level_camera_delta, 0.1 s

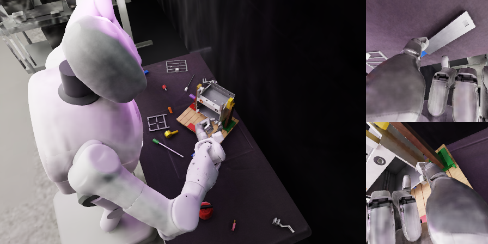R 150 943 647, 64 0 77, 77 0 -64, 22, tips -49 -78 195, -46 -107 194, -27 -77 96, -7 -80 91, 11 -88 81. L -285 1022 1056, 4 100 3, -59 0 81, 40, tips -51 71 195, -50 120 195, -27 77 97, -6 80 92, 12 87 83. Camera 1063, -1 83 56, 100 1 0

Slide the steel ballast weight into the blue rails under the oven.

R500500500500500500503i500500500m500500500 L499521499499500501498i500500500l500500500
